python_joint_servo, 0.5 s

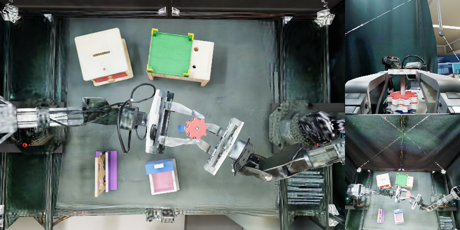R joints 25 -13 47 -110 62 130, -1 -59 278, 50 87 -3, -87 50 0, 17. L joints 5 10 27 15 -69 -12, -3 -64 365, -17 -85 50, -98 18 -3, 45. Camera -2 2 884, 6 -2 -100, 0 -100 2
right.servo_j([0.445, -0.220, 0.812, -1.917, 1.082, 2.268])
right.gripper.move(0.017)
left.servo_j([0.095, 0.173, 0.478, 0.259, -1.208, -0.203])
left.gripper.move(0.045)

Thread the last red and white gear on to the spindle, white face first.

right.gripper.move(0.000)
left.servo_j([0.094, 0.199, 0.493, 0.254, -1.243, -0.192])
left.gripper.move(0.000)
